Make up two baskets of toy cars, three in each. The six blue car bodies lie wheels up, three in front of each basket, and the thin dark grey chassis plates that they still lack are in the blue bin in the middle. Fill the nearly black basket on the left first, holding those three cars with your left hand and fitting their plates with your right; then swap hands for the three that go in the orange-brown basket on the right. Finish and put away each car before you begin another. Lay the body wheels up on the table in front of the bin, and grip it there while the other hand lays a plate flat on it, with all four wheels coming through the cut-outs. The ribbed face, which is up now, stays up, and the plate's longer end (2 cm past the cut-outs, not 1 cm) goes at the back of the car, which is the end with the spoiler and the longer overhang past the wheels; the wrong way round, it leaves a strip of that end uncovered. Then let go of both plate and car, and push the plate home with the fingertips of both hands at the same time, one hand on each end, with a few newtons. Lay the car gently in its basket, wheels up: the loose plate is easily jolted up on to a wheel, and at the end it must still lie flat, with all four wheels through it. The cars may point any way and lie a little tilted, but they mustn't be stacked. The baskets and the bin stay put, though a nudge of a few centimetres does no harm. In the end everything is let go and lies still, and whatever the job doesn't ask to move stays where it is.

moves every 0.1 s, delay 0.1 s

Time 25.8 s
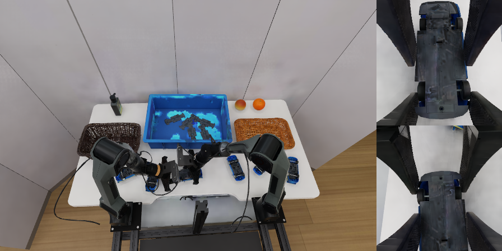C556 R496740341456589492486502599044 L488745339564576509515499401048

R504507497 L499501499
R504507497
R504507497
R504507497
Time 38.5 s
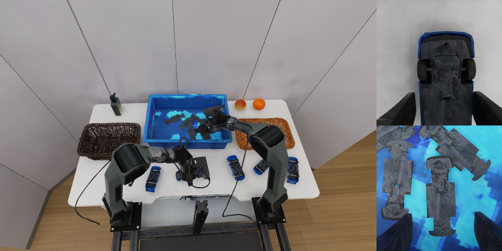C556 R526733398489593535596500530060 L502745342512599504519502402054

L498504497499500502487
L498502498499500501492
L498502499499500501492
L498502499499500501492
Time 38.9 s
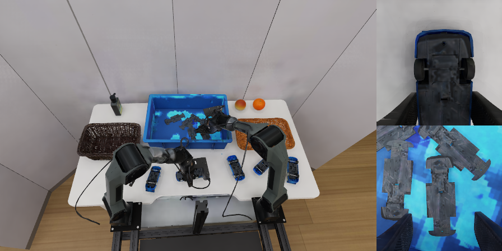C556 R526734397489593535596500530060 L502745341512599504519501402049

L498502499
L498502499
L498502499
L498501499
L498501499
hold
L497493500
L495485502500499500490
L482467507500494500490
L471448514500488500490
L458436523501482498490
L449433527502478498490
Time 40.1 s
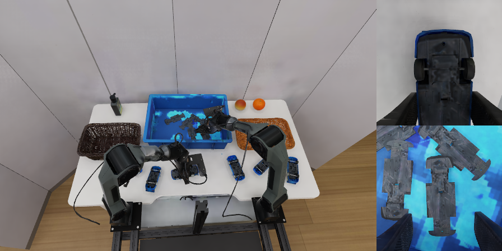C556 R526734397489593535596500530060 L494737343509600501526499404049

L441438530502476499490
L436442530502474499490
L432449532502472499490
L430453535503471499490
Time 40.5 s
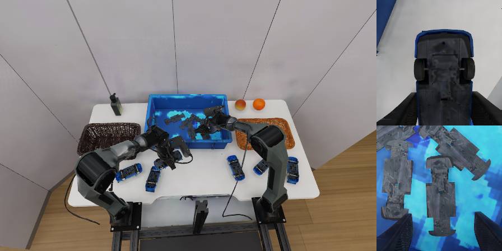C556 R526734397489593535596500530060 L474720351508600502552498415049

L427460536506470498490
L425465536509470498490
L423469536511470498490
L422471537512471499490
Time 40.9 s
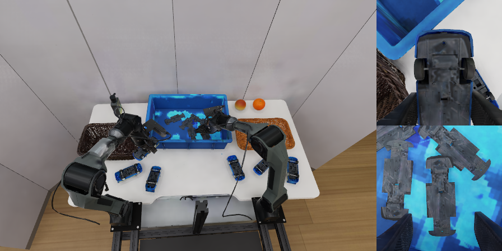C556 R526734397489593535596500530060 L449710361507599507579498439049

L421475538511471500490
L420478538510471501490
L420485537507472501490
L419491536505473501490
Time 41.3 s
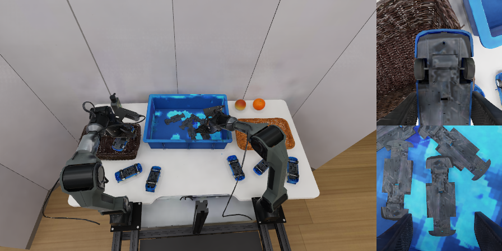C556 R526734397489593535596500530060 L422705372503599517596502471049

L422495532505477502490
L425496527505481502490
L434500520504486503490
L441502515503491503490
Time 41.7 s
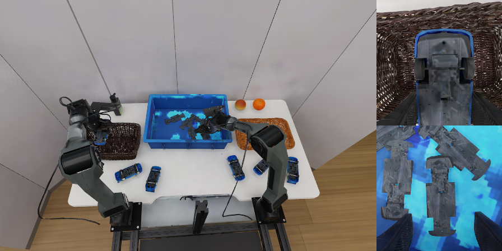C556 R526734397489593535596500530060 L397708380499599517600502497049

L457513510500496501490
L469522508497499500490
L483530505495500498490
L491533504494500498490
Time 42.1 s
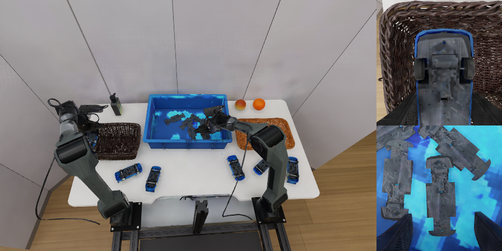C556 R526734397489593535596500530060 L384717380501599511600499503049

L494532504
L495530506
L494527505504500503490
L494524505505500503490
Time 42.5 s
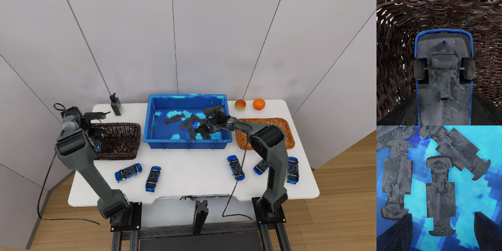C556 R526734397489593535596500530060 L384731379504600503600495503049

L495517505505500503490
L495512506504500502490
L496506506504500502490
L496502505504500502490
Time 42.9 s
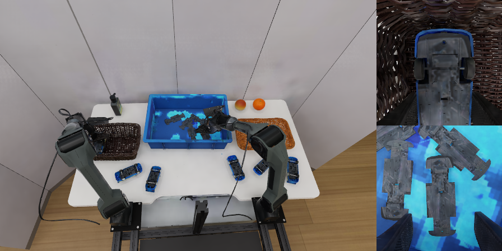C556 R526734397489593535596500530060 L383739379503600504600496502049

L496497505504500502490
L496497505504500502490
L496497505503500502490
L496497505503500502490
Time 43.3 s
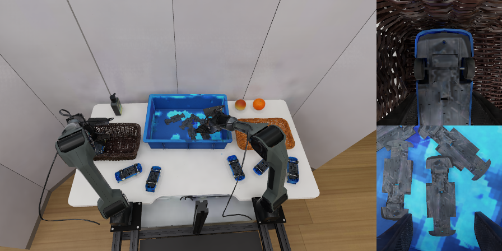C556 R526734397489593535596500530060 L383740379503600505600496502049

L496497505503500501490
L496497505503500501490
L496497505503500502490
L496497505503500502490
L497497505503500502490
L497497505503500502490
L497497504
L498497504
L498497503
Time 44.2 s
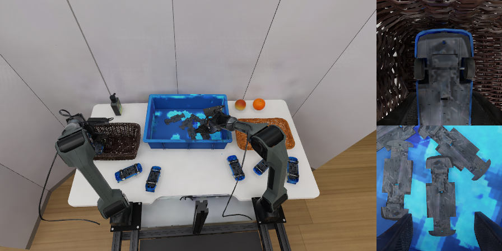C556 R526734397489593535596500530060 L383740380503600506600497502049

L498497502
L499497501
L499498501
L499498501
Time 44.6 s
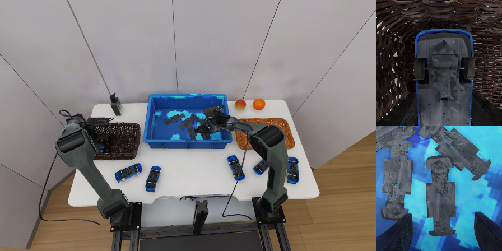C556 R526734397489593535596500530060 L383740380502600507600498502049

L500500499499500499514
L501501497498500498500
L502501497498500498507
L502501497
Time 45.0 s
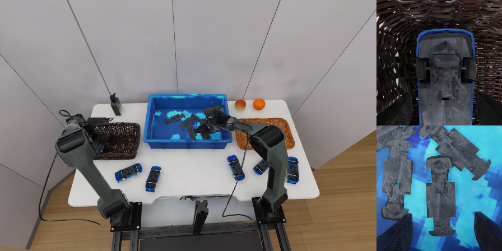C556 R526734397489593535596500530060 L382740380502600507600498502061

L503501497
L503501497
L503501497
L504492497
L505482496
L518464488
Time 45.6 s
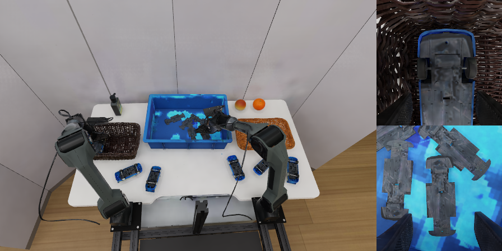C556 R526734397489593535596500530060 L382739380502600507600498502060

L531447480500501500500
L550448469500502500500
L563458460500503500500
L570473453
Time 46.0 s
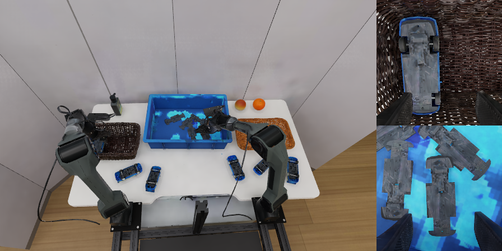C556 R526734397489593535596500530060 L393724375502600509600498500060

L572482451499502500500
L571493450500502500505
L571501450500502500505
L569511451500502501505
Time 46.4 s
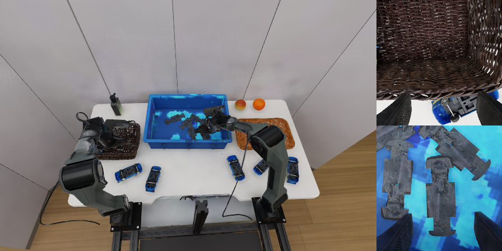C556 R526734397489593535596500530060 L418718360503600509600497496063

L567517455502502501500
L563522458503501501500
L561525460503501501500
L552525467503501501500
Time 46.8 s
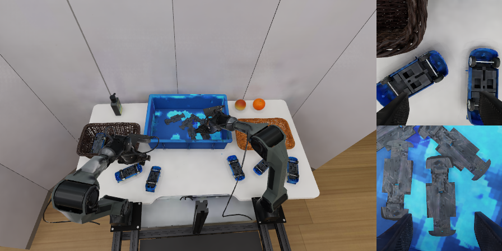C556 R526734397489593535596500530060 L442724345503600508600498491067

L544523473503500501500
L530517482
L519513488502500501500
L508508493
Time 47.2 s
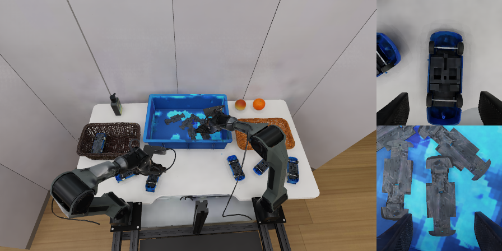C556 R526734397489593535596500530060 L457731337503599512600499490067

L502505496
L499503498
L498503498
L498503498
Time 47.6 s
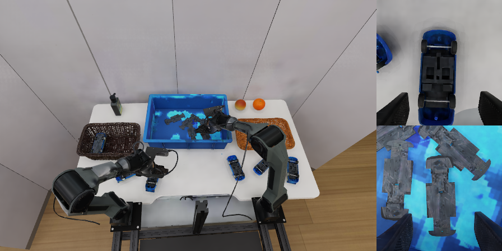C556 R526734397489593535596500530060 L459731336503599513600498490067

L498503499
L498502499
L498501499
hold
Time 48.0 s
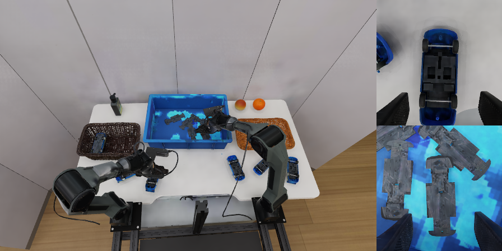C556 R526734397489593535596500530060 L458732336502599513599500490067

hold
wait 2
R500505502 L500502501496500500500
R499510504498500500500 L500505503493501501500
R496521509497499499500 L500511506485503502500
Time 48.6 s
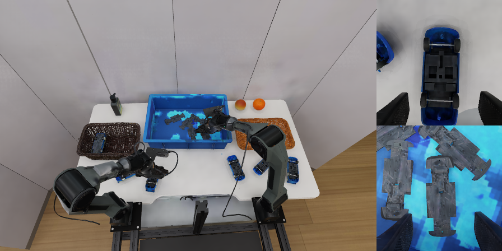C556 R525734398489593535595500530060 L458733336501599511599500489067

R494528513496498499500 L501516508477504503500
R496532512496498499500 L500523506476504503500
R497530511497499500500 L500528502479504502500
R497525508 L500527498487502500500
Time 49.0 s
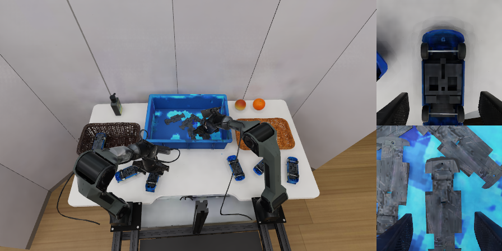C556 R524744401490595531595500531060 L458740339497599489599501485067

R497520506 L501524496493501499500
R498513504 L502516498
R499508503 L502512500
R499503502 L501506499500499499486
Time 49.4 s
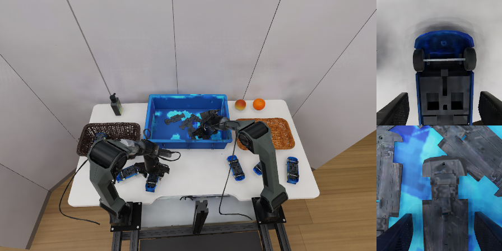C556 R523751402490595529595501531060 L457747338497598481599500483067

R500501502 L501503499499499499486
L501501499499499499493
hold
hold
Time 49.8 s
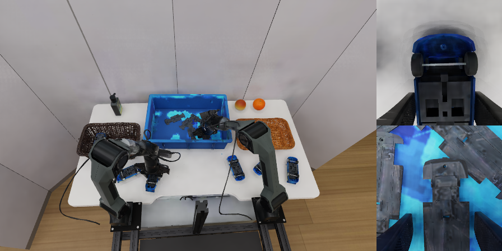C556 R523751403489595530595501531060 L457748338497598481599500483054

hold
R501501500500500499490 L500500499500499499487
R501501500500500499490 L500500500500499500487
R501502499500500499495 L500500499500500500492
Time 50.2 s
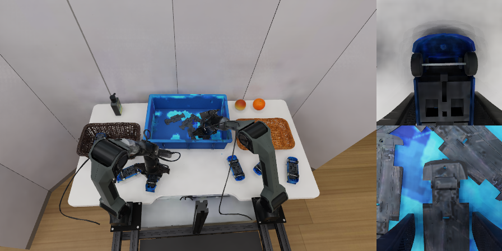C556 R523751403489595530595501531053 L458748338497598481599499484049

R501502499 L500499499500500500492
R500501498 L500500500500500500492
R500501498
R501502498499500500485
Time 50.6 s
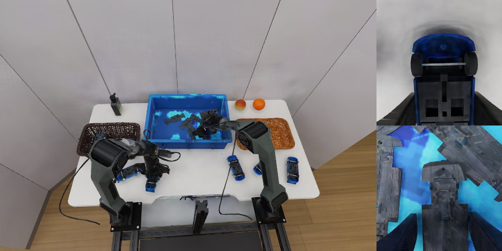C556 R523751403490595531595500531051 L458748338498598481599499484049

R501502499499500500485
R501501498499499500492
R500501498499499500492
R500501498499500500492
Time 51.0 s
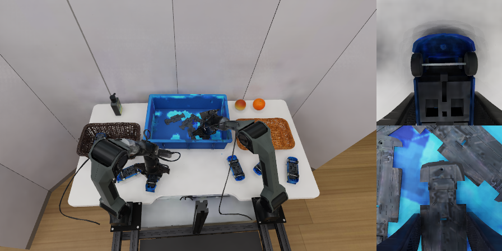C556 R523751403489595531595501531044 L458748338498598481599499484049

R500501498
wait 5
L503490499500501500490
L506480500500503500490
L529469501501516500490
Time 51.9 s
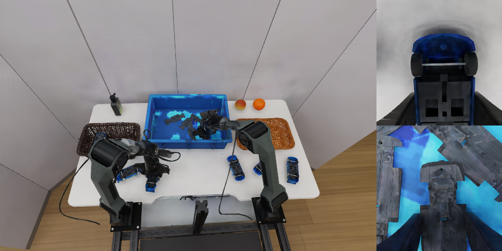C556 R523751403489595531595501531044 L458747338498598481599499483049

L552462502502529500490
L572467503502539500490
L580474502503543500490
L580487501502543501490
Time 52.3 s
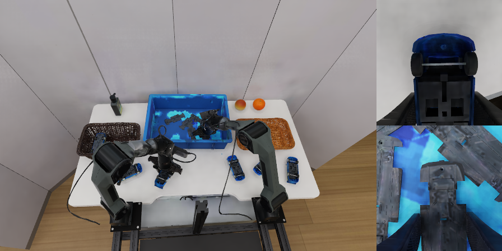C556 R523751403489595531595501531044 L476738339494599484589498454049

L577495500502542501490
L564507501501536501490
L554515501501530501490
L532523502501519501490
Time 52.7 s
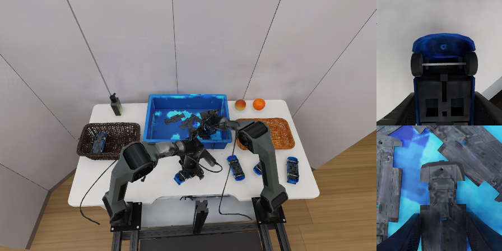C556 R523751403489595531595501531044 L502738340489599489561498421049

L517527502501511501490
R501496497500499500490 L507521503502506500490
R501492494 L506514504502504499490
R501478494500494500490 L505505504503503499504
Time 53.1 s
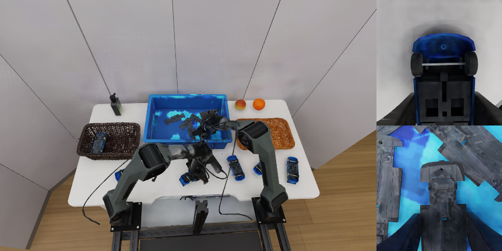C556 R523751403489595530595501531044 L507747340486598489552498414049

R501464497501489500490 L503501502502502500500
R499452505502484501490 L502499502502502500514
R497446511503482502490 L502499502501502500509
R497443513504479503490 L502499502501502500520
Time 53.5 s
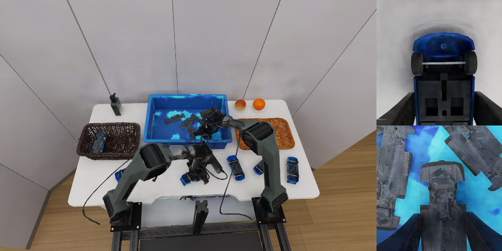C556 R524743400488596525590500543044 L508748341486599490551498414056

R496442512504477503490 L502499502501502500515
R496443503504475503490 L499498500504502495513
R495444495504474503490 L496497498506501490506
R495449485504473503490 L488492494512500478505
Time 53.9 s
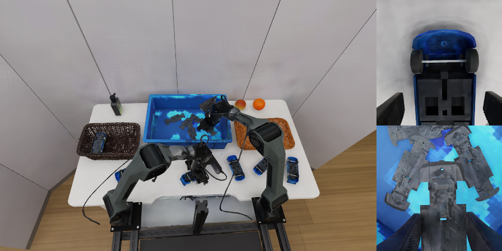C556 R524729402480596520576502565044 L506749340487599492550499414077

R495452478504473503490 L484486492516500468500
R494459471504474503490 L484485492519500464500
R494465464503474502490 L487486493520499463500
R495475459503475502490 L491488495516498468500
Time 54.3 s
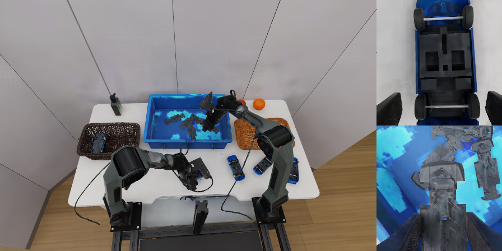C556 R524716394472595514554503584044 L499747336517598510549500413080

R493480455503475502490 L494490496513499472500
R492488454503475502490 L497491499509499480500
R491493454503475502490 L500492499506499485500
R491501456503475503490 L502493501503499491489
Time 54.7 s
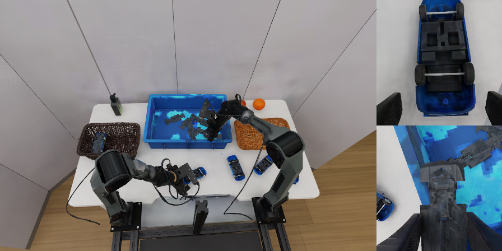C556 R523712378469595505528504596044 L495745334541588523549500413080

R491506457503475503490 L502494502502499495489
R490511461503475503490 L502494503501499497486
R489514465504475504490 L501495502501499498491
R489518469504475504490 L501496502501499498486
